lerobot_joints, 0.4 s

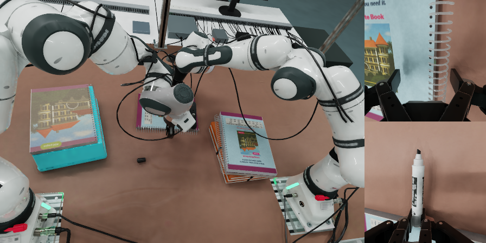R joints 44 55 -6 -76 29 136 23, 565 2 17, -4 30 -95, -7 -95 -29, 16. L joints -33 34 -24 -118 59 148 -10, 347 20 20, 30 -3 -95, -95 8 -30, 78. Camera -251 201 865, 58 -23 -78, -14 -97 18
{"right_j1.pos": 43.6, "right_j2.pos": 54.5, "right_j3.pos": -6.0, "right_j4.pos": -76.2, "right_j5.pos": 29.1, "right_j6.pos": 136.2, "right_j7.pos": 23.1, "right_grip.pos": 19, "left_j1.pos": -33.0, "left_j2.pos": 33.9, "left_j3.pos": -24.0, "left_j4.pos": -117.9, "left_j5.pos": 58.9, "left_j6.pos": 148.2, "left_j7.pos": -10.1, "left_grip.pos": 89}

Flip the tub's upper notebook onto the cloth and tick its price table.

{"right_j1.pos": 43.7, "right_j2.pos": 52.6, "right_j3.pos": -5.4, "right_j4.pos": -79.1, "right_j5.pos": 29.8, "right_j6.pos": 138.2, "right_j7.pos": 22.8, "right_grip.pos": 0, "left_j1.pos": -33.1, "left_j2.pos": 33.5, "left_j3.pos": -24.2, "left_j4.pos": -118.0, "left_j5.pos": 58.8, "left_j6.pos": 147.6, "left_j7.pos": -10.2, "left_grip.pos": 88}
